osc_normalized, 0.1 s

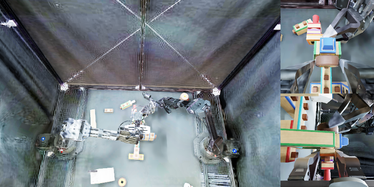R 185 0 114, -49 87 -2, -2 1 100, 31. L 119 9 123, 63 -4 -77, -3 -100 3, 50. Camera -220 6 1246, 44 0 -90, 3 -100 2

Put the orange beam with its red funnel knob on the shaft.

[-0.039, 0.006, -0.013, -0.011, -0.006, 0.027, 1.00, 0.050, -0.002, 0.022, -0.012, -0.015, 0.012, 0.67]
